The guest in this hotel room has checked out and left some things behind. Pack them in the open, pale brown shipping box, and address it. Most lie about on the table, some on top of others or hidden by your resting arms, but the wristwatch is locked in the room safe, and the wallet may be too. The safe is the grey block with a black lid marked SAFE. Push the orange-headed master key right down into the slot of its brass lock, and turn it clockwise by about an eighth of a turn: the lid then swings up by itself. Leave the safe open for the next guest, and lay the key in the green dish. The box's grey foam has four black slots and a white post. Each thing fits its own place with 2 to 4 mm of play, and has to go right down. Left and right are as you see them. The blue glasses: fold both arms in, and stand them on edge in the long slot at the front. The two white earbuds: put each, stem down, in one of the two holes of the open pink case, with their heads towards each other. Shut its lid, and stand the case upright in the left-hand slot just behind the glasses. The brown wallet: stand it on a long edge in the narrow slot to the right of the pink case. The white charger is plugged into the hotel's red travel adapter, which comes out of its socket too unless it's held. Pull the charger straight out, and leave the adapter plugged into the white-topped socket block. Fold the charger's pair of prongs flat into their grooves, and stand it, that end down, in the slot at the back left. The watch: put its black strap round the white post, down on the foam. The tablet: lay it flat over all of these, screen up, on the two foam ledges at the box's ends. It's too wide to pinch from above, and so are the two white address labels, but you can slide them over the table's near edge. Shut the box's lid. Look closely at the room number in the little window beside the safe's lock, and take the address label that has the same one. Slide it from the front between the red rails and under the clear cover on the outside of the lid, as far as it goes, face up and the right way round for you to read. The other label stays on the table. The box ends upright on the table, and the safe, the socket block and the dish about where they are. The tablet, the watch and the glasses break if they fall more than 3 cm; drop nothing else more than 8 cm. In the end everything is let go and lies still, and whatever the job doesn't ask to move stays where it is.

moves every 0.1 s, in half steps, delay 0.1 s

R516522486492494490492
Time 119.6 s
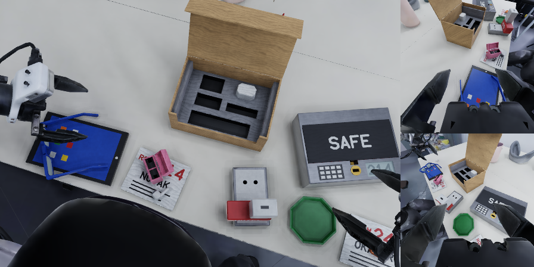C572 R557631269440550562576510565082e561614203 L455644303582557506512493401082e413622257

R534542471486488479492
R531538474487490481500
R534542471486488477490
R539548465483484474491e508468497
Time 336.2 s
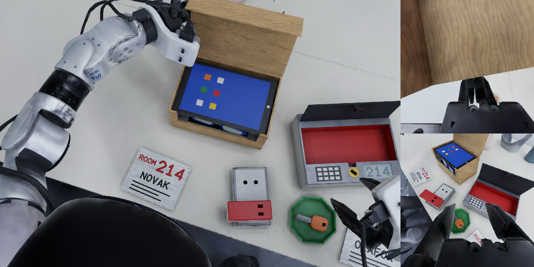C572 R558638270457561566584501554052e561586204 L503638351572531562476595481000e446620285

L495460444
L496450440
L496458434
L493466431
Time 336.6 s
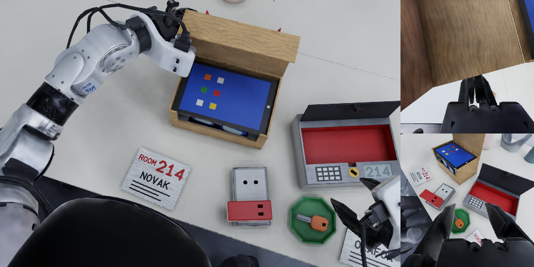C572 R558638270457561566584501554052e561586204 L501633343572533561474594480000e439623281

L490482427
L490490427
L485506433
L483516438
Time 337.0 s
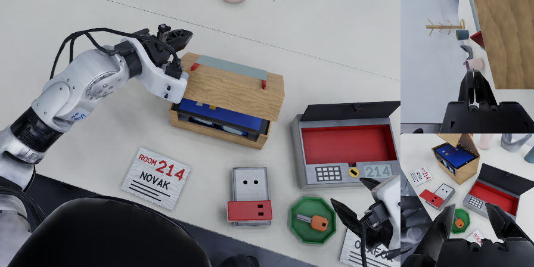C572 R558638270457561566584501554052e561586204 L498632331573533560474595480000e432627275

L484528442
L484534448
L487540458
L491542467
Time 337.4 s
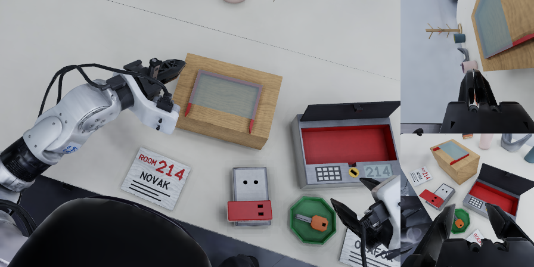C572 R558638270457561566584501554052e561586204 L496637321574532560475595479000e427630267

L494534477
L500534481
L501534485
L500536487
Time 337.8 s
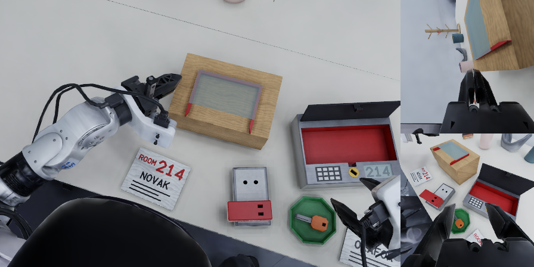C572 R558638270457561566584501554052e561586204 L494642318573531561476595481000e425632262

L498530488
L500526489
L500526489
L500528487
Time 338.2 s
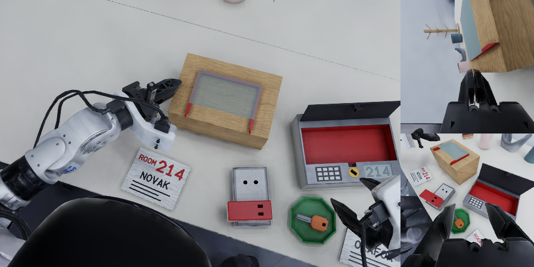C572 R558638270457561566584501554052e561586204 L494645317573530561476595482000e425633261

L500530487
L500528487
L500524489
L500518489
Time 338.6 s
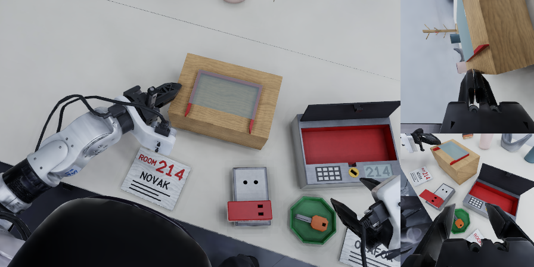C572 R558638270457561566584501554052e561586204 L494648317573530561476595482000e425633260

L499518490
L499518490
L499518490
L499520490495502504500
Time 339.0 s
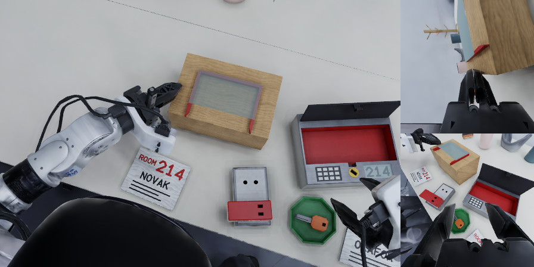C572 R558638270457561566584501554052e561586204 L494648317573529562477596483000e425634260

L499518490495502504500
L499518490495502504500
L499516492495502504500
L499516492495502504500
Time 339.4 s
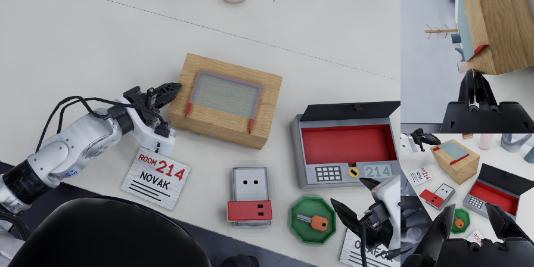C572 R558638270457561566584501554052e561586204 L494648317573528562477596483000e425634260

L499516492495502504500
L499516492495502504500
L499516492495502504500
L499516492495502504500
L499516492495502504500
L499516492495502504500
L499516492495502504500
L499486492495502504500
L499456490495500504500
L493460475494512506500
L491464467499522504500
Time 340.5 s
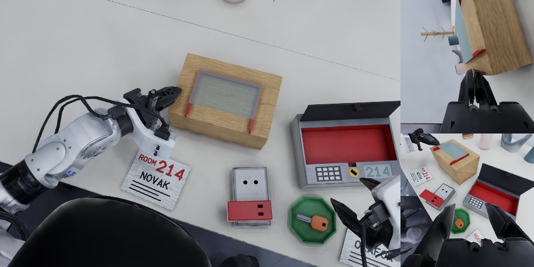C572 R558638270457561566584501554052e561586204 L494647314573534559472594480000e424632260

L487482456500536506500
L490484446500542506500
L489486449499542504500
L491488450498542505500
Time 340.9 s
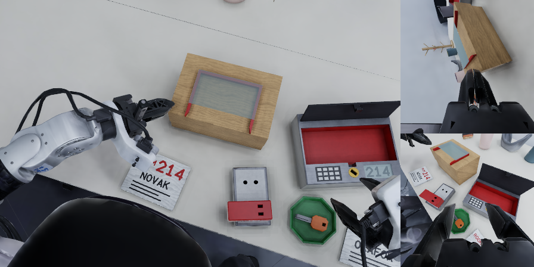C572 R558638270457561566584501554052e561586204 L490646305581543539460590485000e417625261

L491492456498542505500
L492496458498542507500
L494500464496544508500
L493504468496544508500
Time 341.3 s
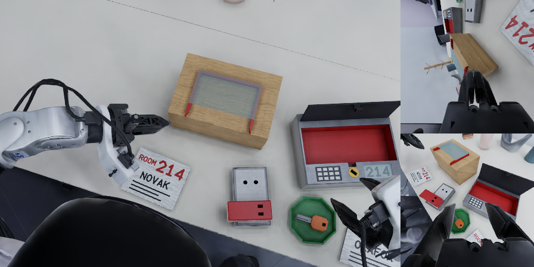C572 R558638270457561566584501554052e561586204 L488647298585549519451587494000e416619263

L493510475494542508500
L492516477493540509500
L496518482493542511500
L495524487493542511500
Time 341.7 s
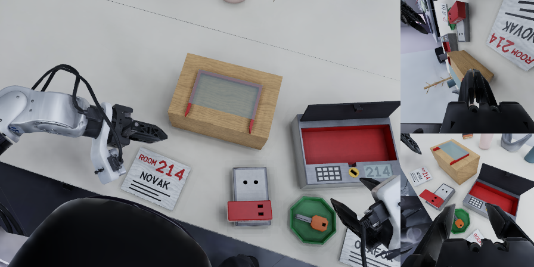C572 R558638270457561566584501554052e561586204 L487650293583555495445583506000e420618270

L495528493493542511500
L494532496494540513500
L496532501494540513500
L495532504496538512500
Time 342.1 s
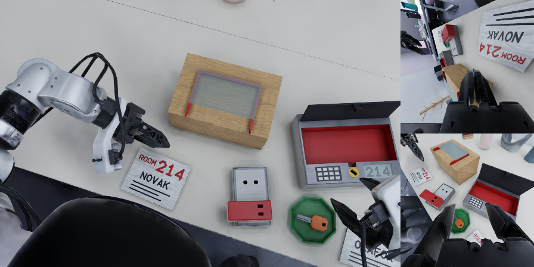C572 R558638270457561566584501554052e561586204 L487656292574561471442579519000e430619278

L492520507497524510500
L486522509499512509500
L499516503496508501500
L505510507500508500500
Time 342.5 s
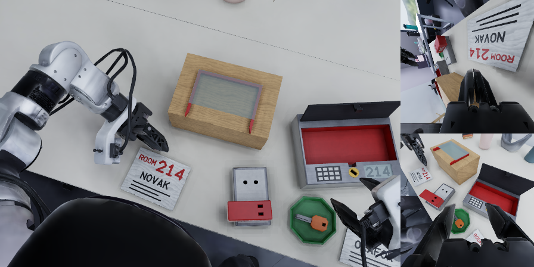C572 R558638270457561566584501554052e561586204 L486662291564564458440576526000e439616284

L506506511
L508506510501504497500e513476512
L510504511501504497500e515474514
L508504510503504497500
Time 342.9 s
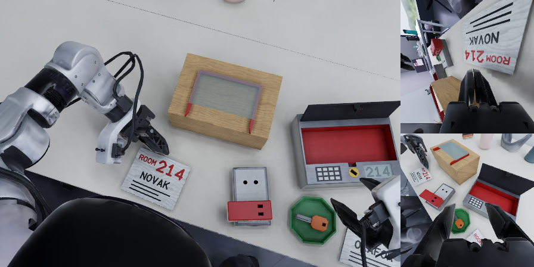C572 R558638270457561566584501554052e561586204 L485664292561566455440575529000e441616285

L506500506
L510492509502500495500
L512486509502500493500
L512486511502500493500
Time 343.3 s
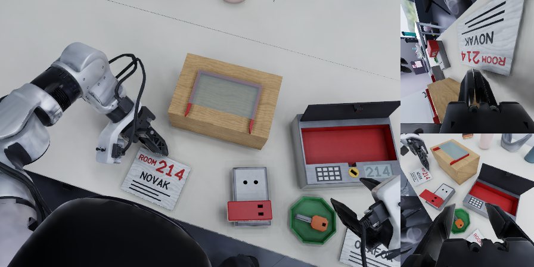C572 R558638270457561566584501554052e561586204 L485666291559566454440574529000e442614286

L512486511502498493500
L511486513504498494500
L509488507
L508490506
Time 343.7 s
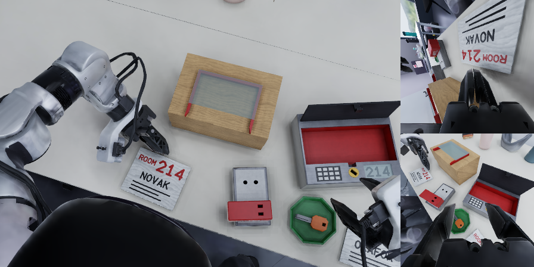C572 R558638270457561566584501554052e561586204 L486666292560566455441575530000e443614286

L505492502
L501496504
hold
hold
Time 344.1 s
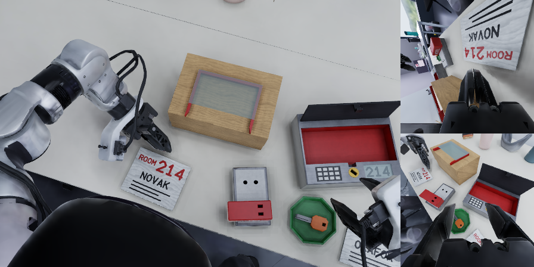C572 R558638270457561566584501554052e561586204 L487664293562565455442576530000e443613286

L496504499
L497504499
hold
hold
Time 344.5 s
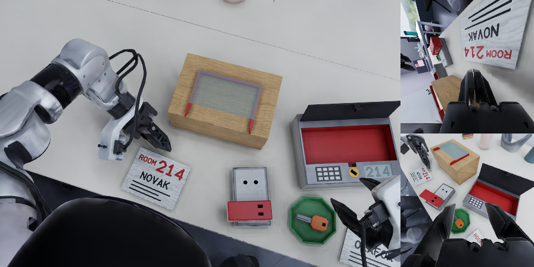C572 R558638270457561566584501554052e561586204 L486665293561565456441575530000e443613286

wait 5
L500510500
L500520500497502499500
L497528499
L494530500
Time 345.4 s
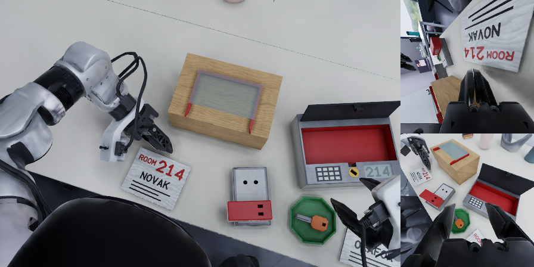C572 R558638270457561566584501554052e561586204 L487666292562564454443577529000e443614286

L491518486
L484512467
L484504459e450496485
L486504458e458490489
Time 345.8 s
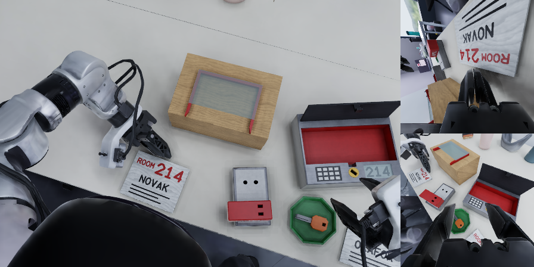C572 R558638270457561566584501554052e561586204 L486669290563563455443577529000e441616285

L489504463
L495504472
L494504477
L492504482
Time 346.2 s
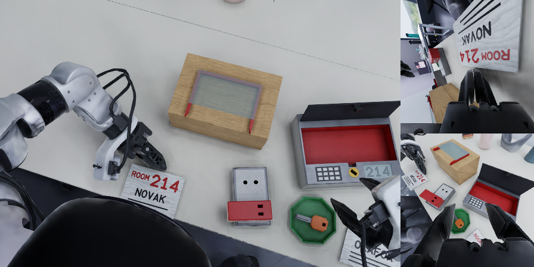C572 R558638270457561566584501554052e561586204 L484669285562564455443576530000e435615283

L491504480
L492504482
L492504482
L492504484
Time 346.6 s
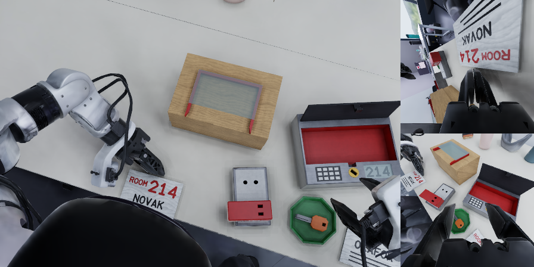C572 R558638270457561566584501554052e561586204 L483669282562564455443576530000e433615282

L492504490
L494504494
L494504496
L495504498
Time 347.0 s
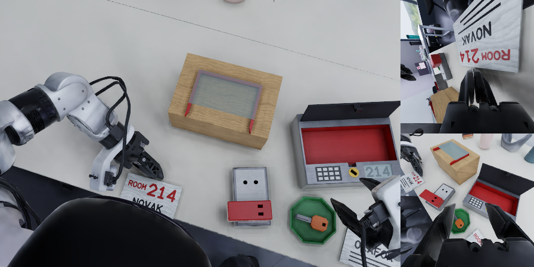C572 R558638270457561566584501554052e561586204 L483669281562564454443576530000e432615281

L495504498
L495504498
L496504499
L495504498
L496504499
L497504499
L497504499
L497504499
L497504499
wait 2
L502502506
L505500513
L505492515
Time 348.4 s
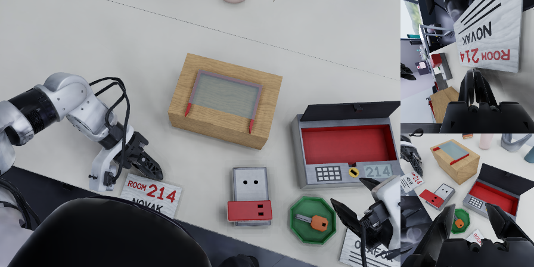C572 R558638270457561566584501554052e561586204 L483669281562563454443577529000e432615281

L505484515
L506458513
L508434510
L496434501499490485514
